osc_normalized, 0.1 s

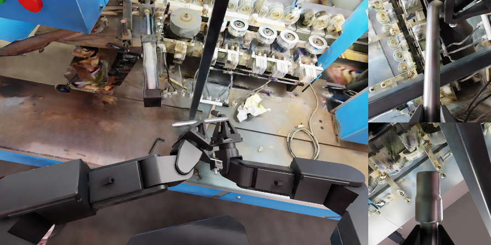R 510 -157 173, 97 -3 25, -9 88 46, 14. L 460 -53 253, 78 -56 -29, -5 40 -91, 14. Camera 230 88 766, 42 -16 -89, -18 -98 9

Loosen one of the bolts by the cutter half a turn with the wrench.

[-0.006, 0.005, -0.001, 0.002, 0.002, 0.012, 0.31, 0.000, -0.002, -0.011, 0.008, 0.005, -0.002, 1.00]
